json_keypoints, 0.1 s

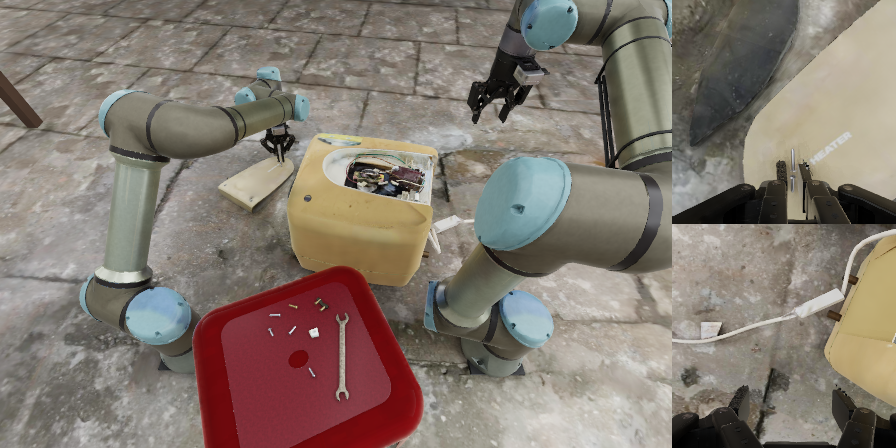R 451 -377 399, -1 0 -100, -17 99 0, 70. L 696 234 58, -18 0 -98, -30 95 5, 12. Camera -271 1 888, 61 1 -79, 1 -100 -1
{"right": {"points": [451.6, -377.2, 519.2, 458.2, -421.5, 399.1, 443.2, -332.5, 399.3]}, "left": {"points": [717.8, 235.0, 176.1, 690.9, 249.7, 58.9, 700.5, 219.2, 57.3]}}

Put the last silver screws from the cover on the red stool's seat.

{"right": {"points": [451.6, -377.0, 519.2, 458.1, -421.2, 399.1, 443.1, -332.3, 399.4]}, "left": {"points": [721.2, 239.0, 170.1, 694.2, 252.6, 52.9, 704.2, 222.3, 51.5]}}
